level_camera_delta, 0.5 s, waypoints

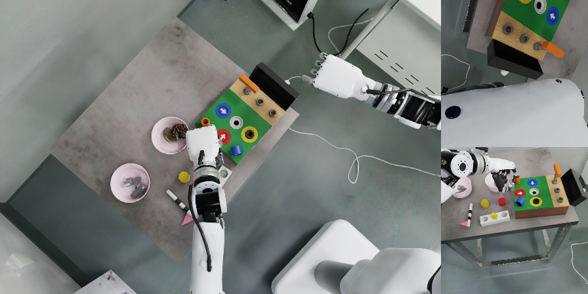R 231 791 303, -45 88 14, -84 -47 26, 28, tips -39 125 189, -45 172 208, -50 121 152, -70 125 143, -91 131 136. L -8 874 150, 35 92 18, -26 -9 96, 23, tips 22 99 201, 22 158 213, 33 118 159, 55 122 155, 77 127 151. Camera 1001, 0 99 16, 100 0 0

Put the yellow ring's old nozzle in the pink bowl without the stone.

R500500500500500500505t500501500i500500500 L317510425479461524477t500500500
